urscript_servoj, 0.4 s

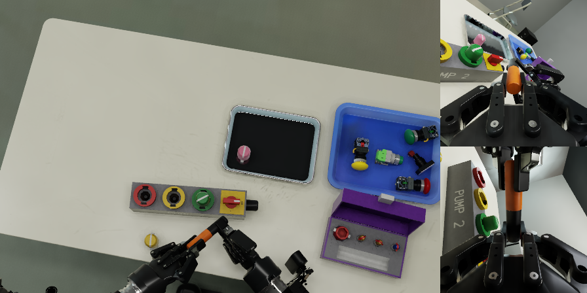R joints 7 -17 16 88 -52 -7 34, 267 30 144, 63 77 1, 19 -17 97, 21. L joints -9 42 5 -119 -67 -48 -19, 219 76 161, 75 -61 -25, -29 -65 71, 23. Camera 135 9 1374, 25 4 -97, 18 -98 0
servoj([0.1249, -0.2909, 0.2843, 1.5412, -0.9007, -0.1296, 0.5934]) # right
rq_move(192) # right
servoj([-0.1584, 0.7322, 0.0865, -2.0795, -1.1700, -0.8462, -0.3290]) # left
rq_move(187) # left

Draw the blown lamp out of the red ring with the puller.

servoj([0.1212, -0.2973, 0.2898, 1.5526, -0.9062, -0.1325, 0.5799]) # right
rq_move(147) # right
rq_move(231) # left
